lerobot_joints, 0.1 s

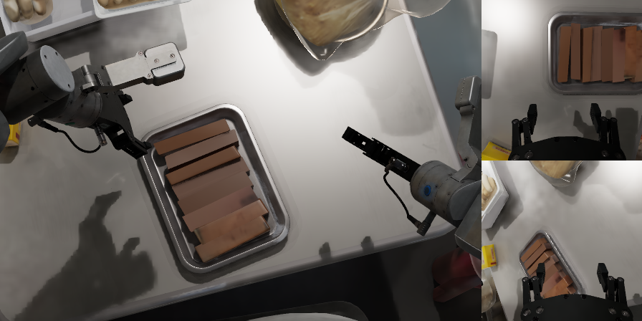R joints -16 46 -8 -127 113 21 -52, 377 -199 190, 59 31 -75, -36 -73 -58, 68. L joints -92 38 116 -86 -58 38 -36, 463 126 181, 8 -33 -94, -97 -26 1, 68. Camera 125 20 1210, 25 -4 -97, -14 -99 0
{"right_j1.pos": -16.0, "right_j2.pos": 46.2, "right_j3.pos": -8.5, "right_j4.pos": -127.0, "right_j5.pos": 112.5, "right_j6.pos": 20.7, "right_j7.pos": -52.4, "right_grip.pos": 98, "left_j1.pos": -92.1, "left_j2.pos": 38.4, "left_j3.pos": 115.8, "left_j4.pos": -85.8, "left_j5.pos": -57.5, "left_j6.pos": 37.9, "left_j7.pos": -36.2, "left_grip.pos": 98}

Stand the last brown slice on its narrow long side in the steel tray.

{"done": true}
